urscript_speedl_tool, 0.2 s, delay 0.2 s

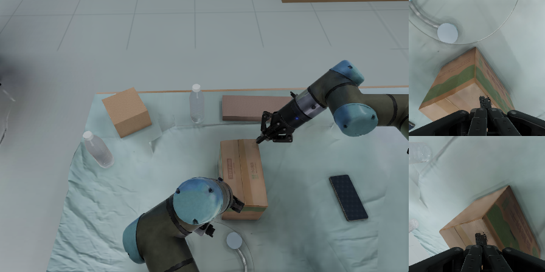R 182 682 424, -58 80 -13, 75 46 -47, 0. L 58 677 240, 23 90 36, -84 0 54, 0. Camera 887, 0 84 54, 100 0 0

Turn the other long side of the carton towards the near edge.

speedl(in_tool([-0.045, 0.081, -0.021, 0.37, 0.41, 0.73]), a=5) # right
rq_move(255) # right
speedl(in_tool([-0.027, 0.088, 0.020, 0.39, 0.00, 0.86]), a=5) # left
rq_move(255) # left
